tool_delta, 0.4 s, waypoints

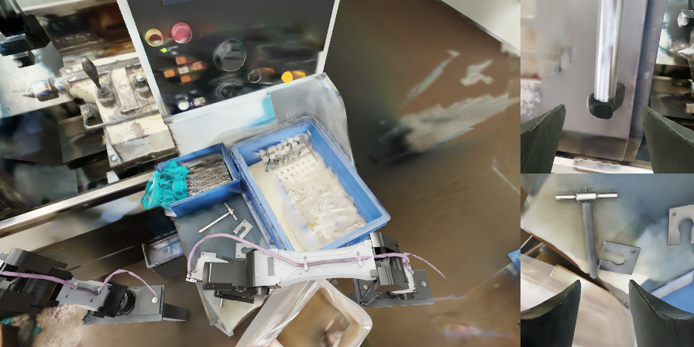R -47 858 110, -32 94 6, 16 -1 99, 46. L -783 513 290, -52 9 85, 86 8 51, 73. Camera 1068, 0 89 46, 100 0 0

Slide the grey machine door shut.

R504486518502500499499 L502500499501500501499
